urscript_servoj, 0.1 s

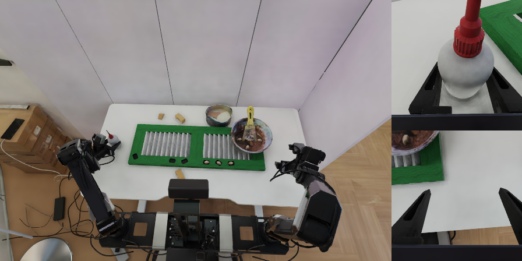R joints -23 83 -36 11 10 -15, 257 -411 185, 57 -6 -82, -10 -100 0, 97. L joints 32 146 -43 -68 -51 28, 437 452 41, 85 -39 -37, -41 -91 0, 55. Camera -117 -37 1054, 53 3 -85, 3 -100 -2
servoj([-0.4017, 1.4463, -0.6269, 0.1896, 0.1715, -0.2564]) # right
rq_move(3) # right
servoj([0.5648, 2.5507, -0.7584, -1.1786, -0.8928, 0.4863]) # left
rq_move(112) # left

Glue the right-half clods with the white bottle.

rq_move(0) # right
servoj([0.5591, 2.5528, -0.7561, -1.1877, -0.8896, 0.4805]) # left
rq_move(217) # left
